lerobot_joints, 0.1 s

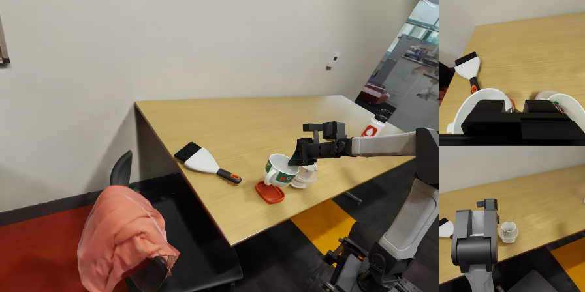R joints -34 104 63 -3 -16 -8, 394 -216 139, 73 -16 -67, -29 -95 -9, 6. Camera 211 638 656, 44 -71 -56, -71 -65 28
{"j1.pos": -33.9, "j2.pos": 103.7, "j3.pos": 62.7, "j4.pos": -3.1, "j5.pos": -15.8, "j6.pos": -8.0, "grip.pos": 9}

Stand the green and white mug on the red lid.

{"j1.pos": -33.8, "j2.pos": 104.0, "j3.pos": 62.7, "j4.pos": -3.1, "j5.pos": -15.3, "j6.pos": -8.0, "grip.pos": 0}
